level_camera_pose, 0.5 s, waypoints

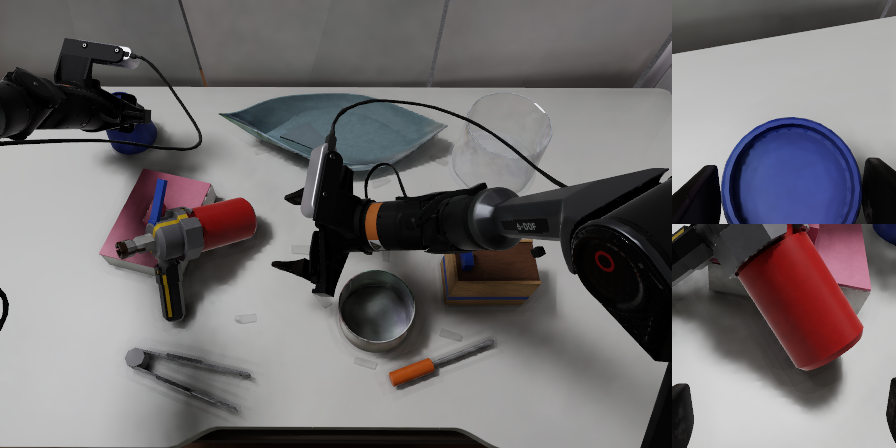R -61 608 321, -81 53 23, 16 -18 97, 86. L -340 638 551, 10 78 62, 99 1 -17, 60. Camera 706, 0 88 48, 100 0 0
R485652330419553523516482597086 L415659388510578562599501483060

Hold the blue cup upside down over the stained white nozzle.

R473649324456574550496443582084 L415659388510578562599500483049
